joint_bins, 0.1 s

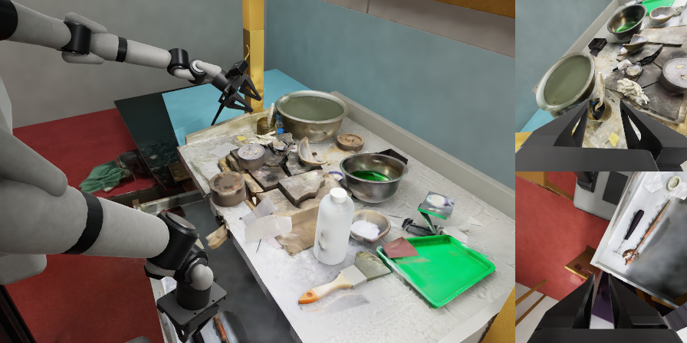R joints -69 81 -100 -110 -13 1 -54, 231 -333 215, -20 -1 -98, 92 34 -19, 22. L joints -55 37 -55 -54 35 -9 -37, 650 206 347, 60 -60 -53, -80 -51 -32, 50. Camera 149 -741 839, 39 72 -57, 88 -48 0

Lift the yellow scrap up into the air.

128 128 128 128 128 128 128 63 125 131 123 125 120 124 128 148
